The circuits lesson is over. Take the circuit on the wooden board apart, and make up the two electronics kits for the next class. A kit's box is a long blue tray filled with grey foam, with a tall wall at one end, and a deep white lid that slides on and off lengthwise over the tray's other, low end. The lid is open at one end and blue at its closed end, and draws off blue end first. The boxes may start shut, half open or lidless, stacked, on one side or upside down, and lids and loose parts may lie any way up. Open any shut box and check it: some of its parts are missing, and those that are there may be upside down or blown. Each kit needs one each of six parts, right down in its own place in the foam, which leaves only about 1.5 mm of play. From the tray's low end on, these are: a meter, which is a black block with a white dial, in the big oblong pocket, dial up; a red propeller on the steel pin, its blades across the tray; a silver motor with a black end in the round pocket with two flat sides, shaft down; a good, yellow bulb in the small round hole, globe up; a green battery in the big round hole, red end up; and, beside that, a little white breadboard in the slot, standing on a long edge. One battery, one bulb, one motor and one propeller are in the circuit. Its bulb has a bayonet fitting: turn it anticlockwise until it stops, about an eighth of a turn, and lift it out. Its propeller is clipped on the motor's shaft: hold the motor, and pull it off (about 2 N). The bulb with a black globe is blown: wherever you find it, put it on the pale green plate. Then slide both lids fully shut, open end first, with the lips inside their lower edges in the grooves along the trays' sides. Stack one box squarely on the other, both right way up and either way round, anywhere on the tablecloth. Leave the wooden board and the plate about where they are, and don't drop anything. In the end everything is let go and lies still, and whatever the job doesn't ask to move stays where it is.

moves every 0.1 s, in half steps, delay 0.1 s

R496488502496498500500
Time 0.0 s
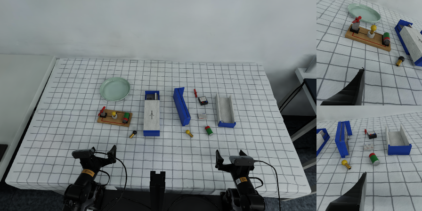C557 R581702328493539592600508505100 L448699328521544587594466495100

R494476505492496502500
R491464509489496501500
R490458511490496502500
R487454519487494500500
R483452525485492500500
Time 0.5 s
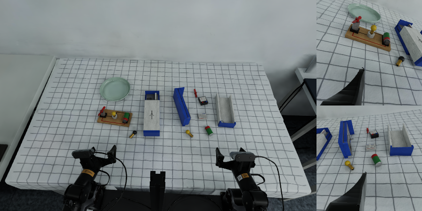C557 R579696330490546588599510507100 L448699328521544587594466495100

R474438545479490498460
R466428564473488499460
R459436574474488497473
R462452575476494496492
R466464575478496495500
